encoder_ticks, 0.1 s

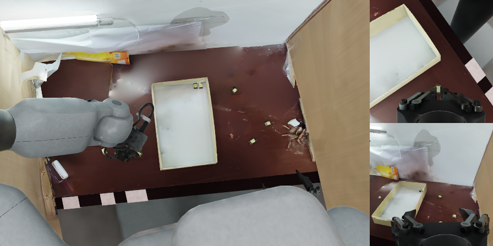R joints 9 -70 -146 140 6 29 10, 125 -219 222, 85 13 -51, 14 -99 -2, 89. L joints -42 -65 117 -112 -31 17 30, 281 108 80, -16 -12 -98, -75 66 4, 9. Camera 123 16 1340, 16 -4 -99, -23 -97 0
2156,1246,381,3646,2116,2372,2159,89,1571,1306,3380,775,1693,2246,2394,9

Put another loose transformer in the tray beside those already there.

2156,1246,381,3646,2116,2372,2159,89,1583,1314,3341,778,1613,2326,2377,3
